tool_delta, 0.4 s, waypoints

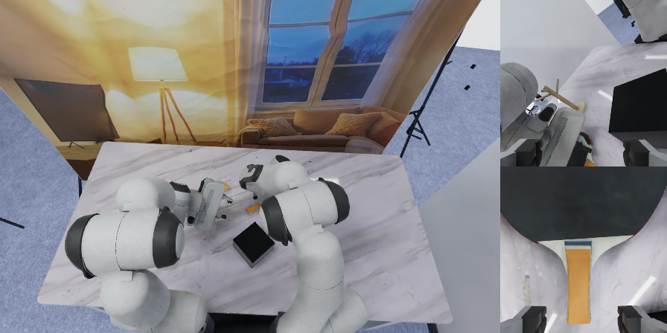R 69 1157 597, -29 94 -17, 48 -1 -88, 53. L -66 1007 492, 92 40 -2, -32 71 -62, 59. Camera 1217, 2 82 57, 100 -2 0

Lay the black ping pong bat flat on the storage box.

R505495528501500501502 L499500500500500500501
